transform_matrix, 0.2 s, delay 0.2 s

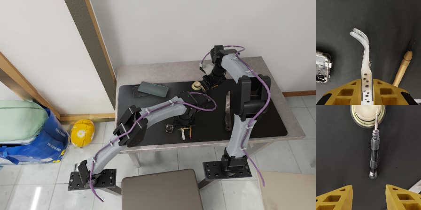R 412 -298 106, 11 6 -99, 37 -93 -1, 31. L 218 -130 38, 1 -2 -100, -2 -100 2, 8. Camera -150 9 861, 53 -2 -85, -7 -100 -2
right matrix: 0.922 0.371 0.108 0.412 0.367 -0.928 0.057 -0.298 0.121 -0.013 -0.993 0.106; gripper: 0.031
left matrix: 1.000 -0.017 0.011 0.218 -0.016 -1.000 -0.019 -0.130 0.012 0.019 -1.000 0.038; gripper: 0.008

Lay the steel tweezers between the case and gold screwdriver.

right matrix: 0.932 0.328 0.154 0.429 0.323 -0.945 0.058 -0.298 0.165 -0.004 -0.986 0.102; gripper: 0.032
left matrix: 1.000 0.001 0.005 0.222 0.001 -1.000 -0.008 -0.126 0.005 0.008 -1.000 0.016; gripper: 0.000
